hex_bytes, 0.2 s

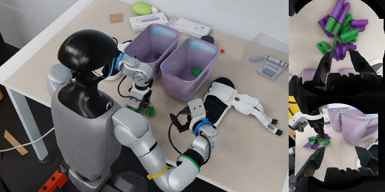R 135 842 703, -42 28 86, 90 1 44, 82. L -21 889 782, -11 99 5, -91 -12 39, 44. Camera 929, 0 74 68, 100 0 0

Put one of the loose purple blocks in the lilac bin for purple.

8008008008008008000007FC7FD7FA8037F080279C
